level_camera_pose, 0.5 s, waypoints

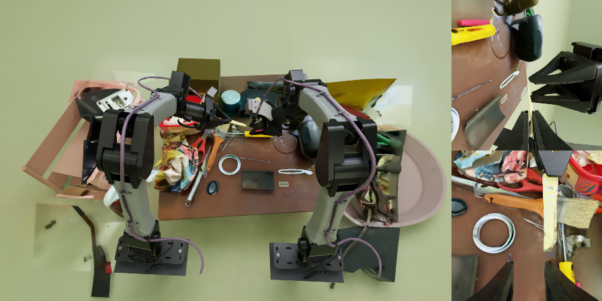R 93 707 473, -70 71 2, 3 0 100, 23. L 8 687 493, 93 38 0, 38 -93 -2, 2. Camera 850, 0 87 48, 100 0 0
R523677368430571502503500600023 L502672373593538500538407498002

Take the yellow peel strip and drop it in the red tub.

R501693342469594488466501594052 L485668387552581526582444509000
